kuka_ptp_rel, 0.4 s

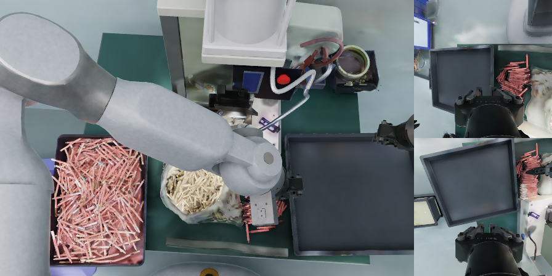R joints -127 -13 79 120 -27 34 -59, 405 -332 200, 25 4 -97, 16 98 8, 14. L joints 152 81 -90 -110 -4 16 35, 296 -169 116, 4 -43 -90, -7 90 -43, 20. Camera 95 9 1009, 34 2 -94, 6 -100 0

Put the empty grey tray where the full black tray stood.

R: GRIP(13.0)
L: PTP_REL {A1 0.01, A2 -0.05, A3 -0.02, A4 -0.04, A5 0.11, A6 -0.02, A7 -0.07}
L: GRIP(19.7)
